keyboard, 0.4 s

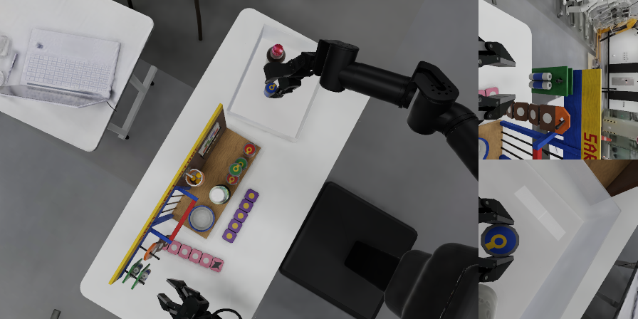R 117 1108 356, -49 86 -12, -25 0 97, 44. L -197 925 -277, -77 45 45, 51 -1 86, 40. Camera 1151, 0 100 9, 100 0 0

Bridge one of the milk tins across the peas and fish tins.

R> a1 r16 s5 q1 x20
